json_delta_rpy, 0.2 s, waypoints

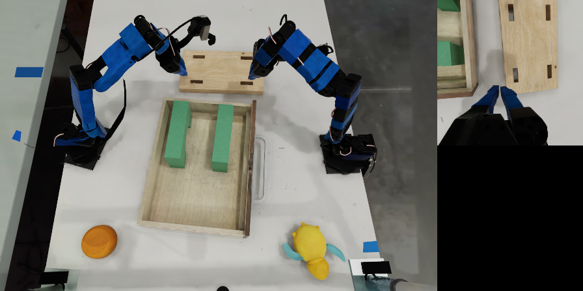R 166 -91 124, 19 26 -95, 98 -8 18, 2. L 174 80 120, 21 -30 -93, -97 -18 -16, 3. Camera -252 -31 635, 39 2 -92, 4 -100 -1

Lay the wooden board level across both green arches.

{"right": {"position": {"x": 9.6, "y": 8.1, "z": -49.5}, "rotation": {"roll": -3.4, "pitch": 1.9, "yaw": 1.7}, "grip": 0.20}, "left": {"position": {"x": 2.4, "y": -20.1, "z": -48.6}, "rotation": {"roll": 3.1, "pitch": 0.9, "yaw": -5.0}, "grip": 0.19}}
